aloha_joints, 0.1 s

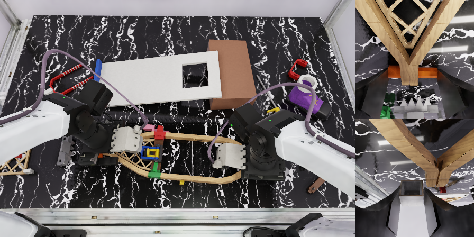R joints 29 83 45 -59 11 -55, 176 -277 49, -1 -23 -97, 99 -10 2, 32. L joints -25 93 52 -44 13 69, 242 193 21, -1 -23 -97, -100 7 0, 71. Camera -10 -11 724, 45 -1 -89, 0 -100 1
[-0.438, 1.629, 0.901, -0.765, 0.219, 1.204, 0.83, 0.501, 1.444, 0.783, -1.028, 0.184, -0.953, 0.38]

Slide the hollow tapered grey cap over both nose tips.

[-0.438, 1.629, 0.901, -0.765, 0.219, 1.204, 0.64, 0.554, 1.486, 0.790, -1.021, 0.156, -0.904, 0.23]
